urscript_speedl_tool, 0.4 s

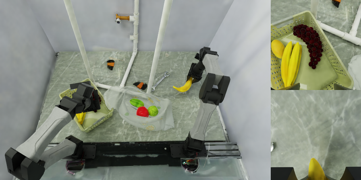R 381 890 608, -10 98 16, 91 15 -40, 28. L -216 814 377, -1 82 58, 98 -10 16, 74. Camera 953, 2 86 52, 100 -3 0

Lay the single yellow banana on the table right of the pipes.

speedl(in_tool([-0.006, 0.001, 0.029, 0.00, -0.01, 0.01]), a=5) # right
rq_move(197) # right
speedl(in_tool([-0.002, -0.001, -0.001, 0.00, 0.00, 0.00]), a=5) # left
rq_move(1) # left
